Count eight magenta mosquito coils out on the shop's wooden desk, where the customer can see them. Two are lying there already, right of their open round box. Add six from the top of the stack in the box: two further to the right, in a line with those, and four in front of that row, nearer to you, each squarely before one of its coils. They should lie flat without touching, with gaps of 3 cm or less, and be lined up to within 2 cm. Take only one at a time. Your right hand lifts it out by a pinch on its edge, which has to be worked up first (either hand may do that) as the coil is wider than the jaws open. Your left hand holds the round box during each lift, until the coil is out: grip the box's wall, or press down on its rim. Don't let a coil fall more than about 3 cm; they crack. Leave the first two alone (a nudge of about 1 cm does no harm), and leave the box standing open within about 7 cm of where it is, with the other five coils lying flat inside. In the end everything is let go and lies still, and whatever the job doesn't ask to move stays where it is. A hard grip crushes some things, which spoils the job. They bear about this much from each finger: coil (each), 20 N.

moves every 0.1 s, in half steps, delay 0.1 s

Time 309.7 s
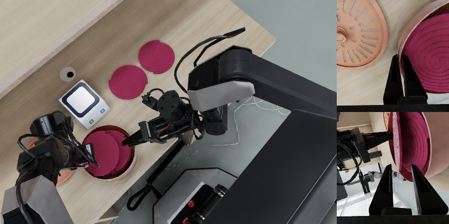C573 R475697288412541478540591510027 L442708280497599513597499524003

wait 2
R482510495
R462520491
R457524488
R461524490
R468514491
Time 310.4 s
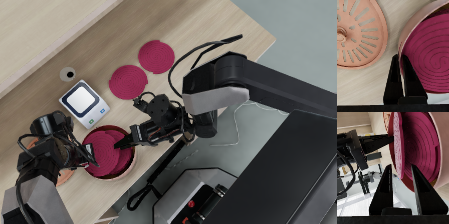C573 R468700286412541477539591510027 L442708280497599513597499524003

R473506492
R480494493500500500490
R485484498500500500490
R493484501500500500484
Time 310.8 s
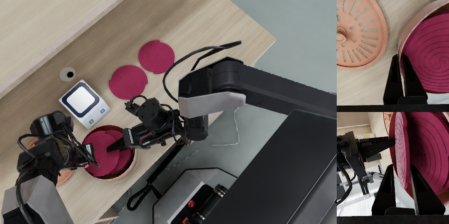C573 R464701284412542477540591511018 L442708280497599513597499524003

R494482503500502503488
R496486501499502501495
R496488501
R506480503
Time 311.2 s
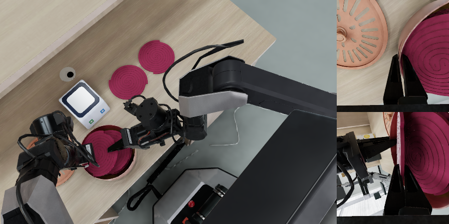C573 R464700284412542477541591510004 L442708280497599513597499524003

R514472506
R522464509
R525460512
R529466511
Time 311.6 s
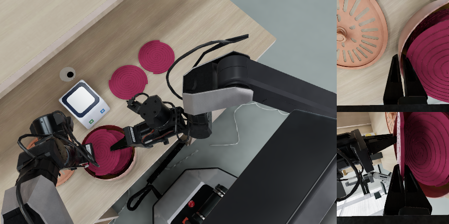C573 R468695285412542477541591510004 L442708280497599513597499524003

R529470511
R526472511
R525474512
R521476511
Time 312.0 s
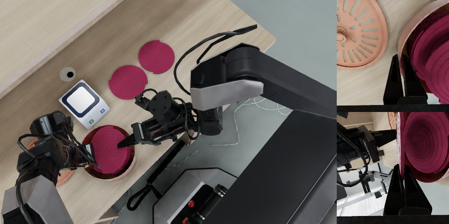C573 R473691286412542477541591510004 L442708280497599513597499524003

R519480509
R511484506
R504490504
R501494504
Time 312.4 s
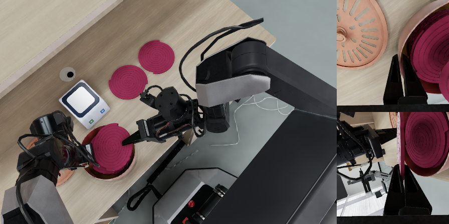C573 R475689287412542477540591510004 L442708280497599513597499524003

R503496503
R503496503
R501496501
R500496503
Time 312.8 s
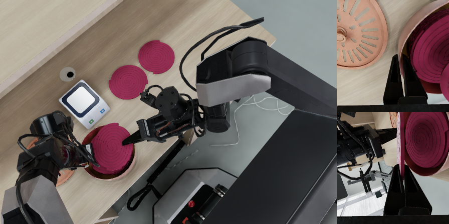C573 R475689287412541477540591510004 L442708280497599513597499524003

hold
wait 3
R510498523501502499500
R521496546500504497500
R527496565500508494500
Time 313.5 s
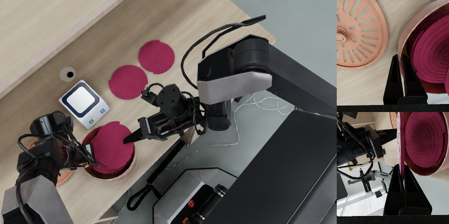C573 R478688292412542478541591509004 L442708280497599513597499524003

R528496569502508493500
R529496568502510490500
R528496569502512490500
R529496568500510492500
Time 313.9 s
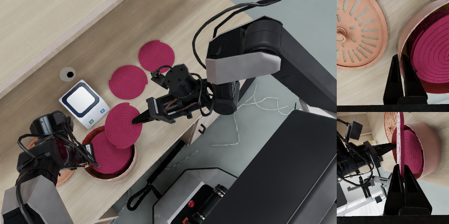C573 R483688304414547484547588507004 L442708280497599513597499524003

R529498568500510492500
R529500568502512490500
R529500568501514489500
R529500568501514489500 L500502500500500500514
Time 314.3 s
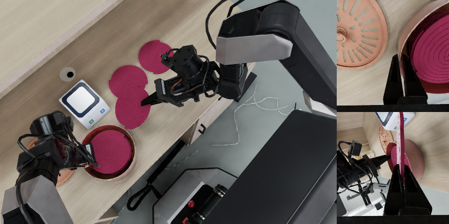C573 R490689318417555491555584503004 L442708280497599513597499524005

R528498569502512490500 L500502500500500500510
R527498568502512490500 L500484500500500500506
R525500569502514490500 L501456504
R525500569502512490500 L502448509
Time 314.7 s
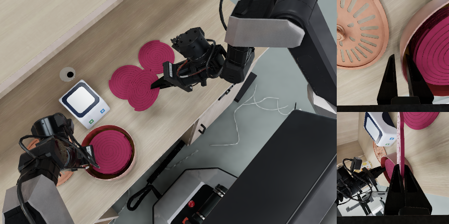C573 R495690329420561497561580499004 L442708278497599511597500525013

R525502569502512490500 L505450512
R525502572503512492500 L511466512
R525502569502512490500 L514474512
R528504569500512492500 L519480512
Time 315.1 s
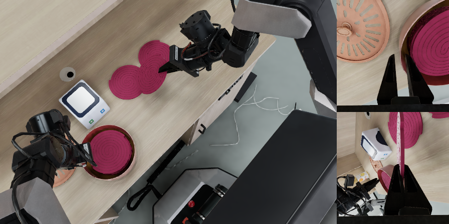C573 R501691342425567504566575494004 L442703279497599512597500525013

R525502569502510493500 L524482511
R528504569502508493500 L536484516503500500506
R528504569502508493500 L546486520503498500506
R528508569500508494500 L553488522503500500507
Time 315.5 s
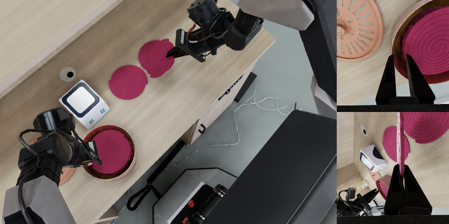C573 R506691355429570508569572492004 L447703280496599511596500528018

R527508568 L553488522503500500505
R529512568 L551490521503498500505
R531512569 L549490521
R531512569 L549492518503500497500
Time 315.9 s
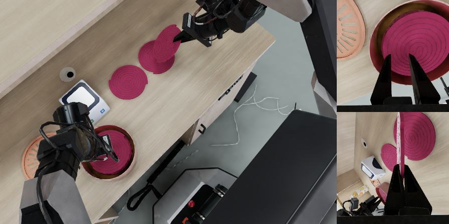C573 R512692370430570509570571491004 L457702284496599512595500531025

R531512569 L547492516501498499500
R531514569 L546490518
R529516568 L546490518503500500500
R527528559 L543490518
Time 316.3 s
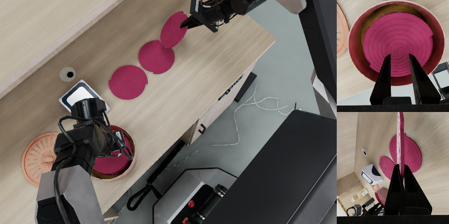C573 R517693381430570509570571491004 L464702286495599512594501533025

R523538549 L542490516501500499500
R518546532 L539492516
R512546522 L539492516
R514536509499500499509 L538490514
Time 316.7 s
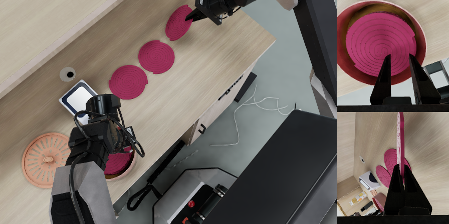C573 R520700388430571510570571490004 L470703288495599512594500534025

R517526501499500499509 L536490513
R520526498499500499515 L533490513
R523532495499500499510 L532490514
R523540495499502499510 L531492513
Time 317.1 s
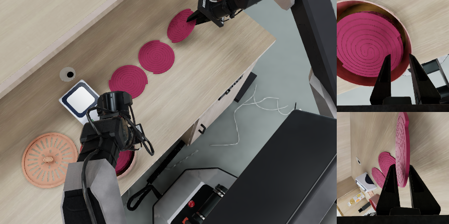C573 R524704389430570510570571491022 L476703290495599512594500534025

R523544493499502499506 L529494511
R520544492 L524496508
R519544494 L518498508
R514542495 L513500505
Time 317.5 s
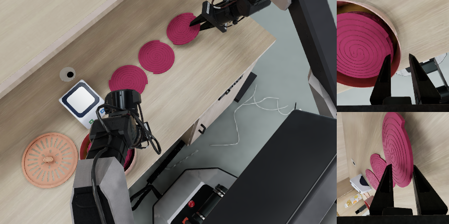C573 R527711388430570511570571491026 L479704291495599512594500534025

R512542495 L510500505
R520528492 L510500505
R530514491 L508500506
R527492494 L507500505
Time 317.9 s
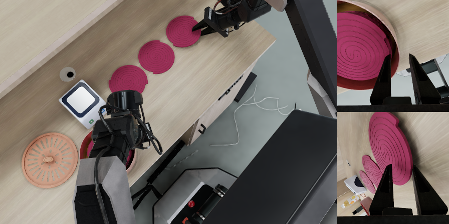C573 R530715387430571510570571490026 L479706291495599511594501534025

R516472496 L507500505
R503460494 L507498505
R502460493 L506500503
R499466490 L506500503
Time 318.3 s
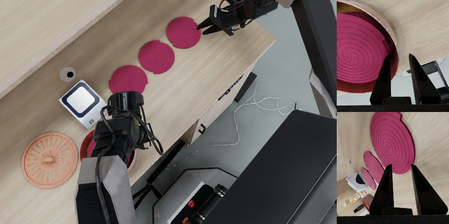C573 R532708386430571510570571490026 L480707291495599512594500534025

R496472490 L506500503
R496482493 L506496503
R497486494 L506494503
R496490493 L504494504
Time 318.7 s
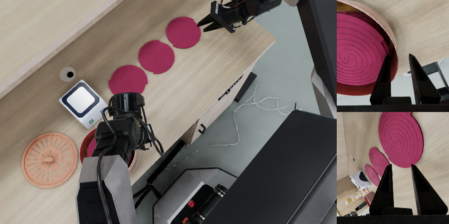C573 R532704386430570511570571491026 L480709291495599512594500534025

R496488493 L504494504
R496492493 L504492504
R496492493 L504492504
R495492491 L504490504
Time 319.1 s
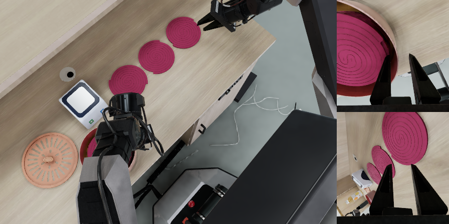C573 R531702385430570511570571491026 L480709291495599511594501534025

R495492491 L504490504
R497496494 L504492504
L503494503
R500504497 L501494501
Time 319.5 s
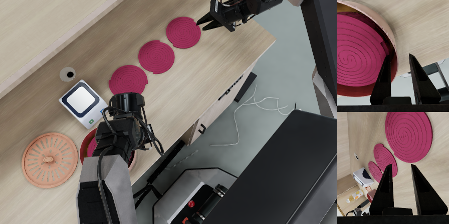C573 R530701384429570511569571491026 L480709291495599512594500533025

R500504497 L501496501
R500504497
hold
hold
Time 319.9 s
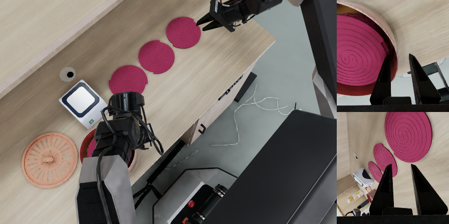C573 R530701384430570510570571490026 L480708291495599512594500533025

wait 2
R489498483 L500500500500498500522
R480494464 L500500500500498500522
R468488448500496503500 L500500500500500500531
R464484446501494504500 L500500500500500500522
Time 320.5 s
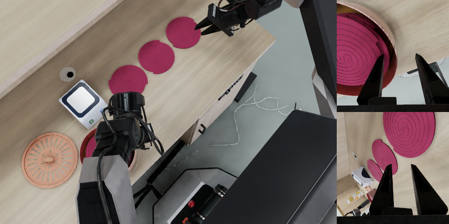C573 R527701376430571509570571489026 L480708291495599512594500533061

R464484443501494504500 L500500500500500500512
R464486443501492504500
R466486442500492506500
R466488442501492507500
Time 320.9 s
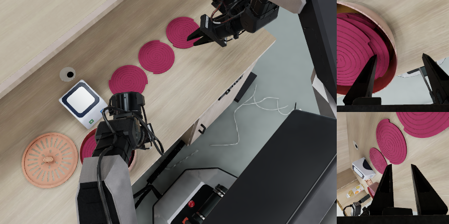C573 R521699366428569506568572492026 L480708291495599512594500533068

R466488442501492507500 L499478499
R466490442501492507500 L497456500
R466490442501490507500 L493456501503500500495
R467492440500490508500 L489468502504498499495
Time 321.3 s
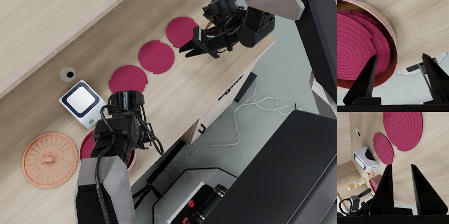C573 R514697355424565503565576496026 L480702292495599513594500533066

R466492442500490508500 L469488490500500500483
R467494440500490508500 L453498484499502501485
R467496440500490508500 L436502477500500500472
R469498439498490507500 L430500477500500500478
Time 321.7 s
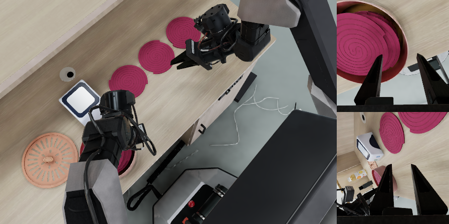C573 R508695344420560498560580499026 L473701289495599513595501531039

R469500439498490507500 L427498477500500500479
R469500439501490507500 L430500477500502500488
R469502439500490506500 L436500477500502500494
R470502438498488507500 L440500479
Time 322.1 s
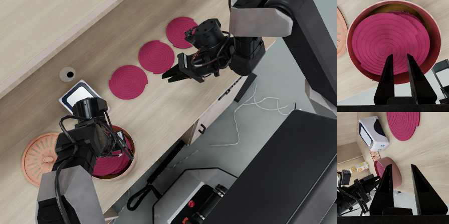C573 R501695332418557493557582503026 L460701285496599512596501529018

R469500439500488508500 L443500482
R470502438498490507500 L443500482500500500500
R470502438498490507500 L448500482
R469502439498490507500 L451500485
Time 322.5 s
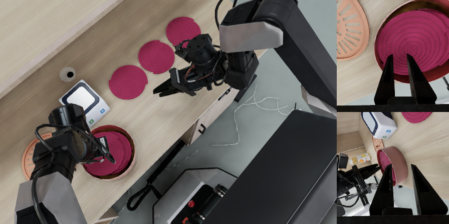C573 R495694321415552487551586506026 L450702281496599512596501528018

R470502441498490507500 L458502487
R471502442500490506500 L462504488
R470500446501492507500 L475510490
R470498449500492508500 L485514495
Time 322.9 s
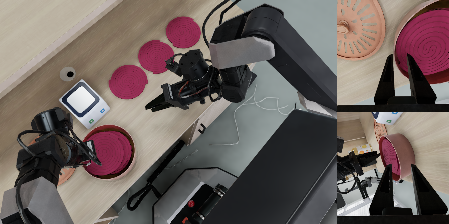C573 R489694308414548481547588509026 L443702279495599513596501529018

R471500453500492506500 L493520495
R471502456500494506500 L496522496
R472500458500494506500 L497520497499500499491
R476504459500494506500 L497518497500500500491
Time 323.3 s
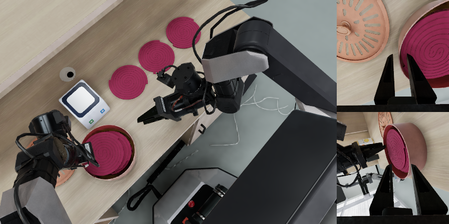C573 R485694301414545478544589510026 L442705279496599512596501528013

R476504462500496506500 L499518499
R476506465 L499516496
R477506466500496503500 L497516497
R480506472500496503500 L497516497
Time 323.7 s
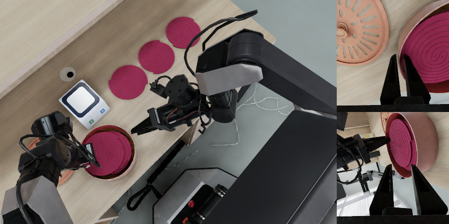C573 R480695294413543476541590511026 L442708279495599513596501528008

R487506485 L497512497
R488508487500498503500 L499510496
R486508488 L499508496
R488508487 L499508496
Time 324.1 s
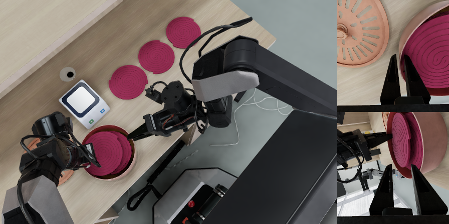C573 R478696290413542475540591511026 L442708279495599514596501528008

R488508490 L499508496
R489508491500498503500 L499506496
R492508494 L499504496
R493510495 L500504497499500499492
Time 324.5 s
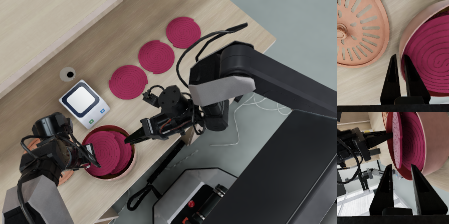C573 R477698289413542474540591511026 L442709279495599513596501529008

R490508495 L501504499500500500492
R492504497 L499504499
R496502498 L500504497
L500504497
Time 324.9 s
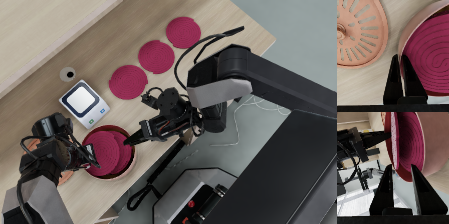C573 R476699288413541474540591512026 L442709279496599514596500528003

L499504499
hold
L500504497
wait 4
R480504496
R459510491
R455516487
